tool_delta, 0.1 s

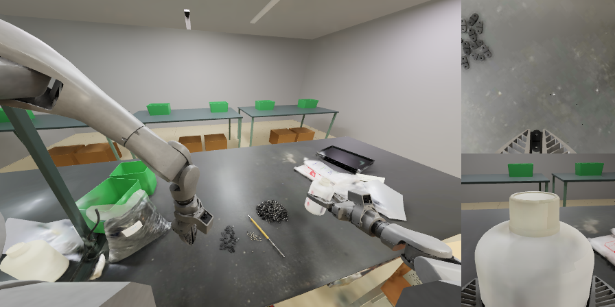R 448 502 483, -16 34 93, 98 0 17, 106. L -155 566 293, -7 100 0, -45 -3 -89, 8. Base. Camera 693, 0 49 87, 100 -1 0

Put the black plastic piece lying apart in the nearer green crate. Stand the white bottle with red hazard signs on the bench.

R501474509503499499489 L476497487499499492499 B500500500
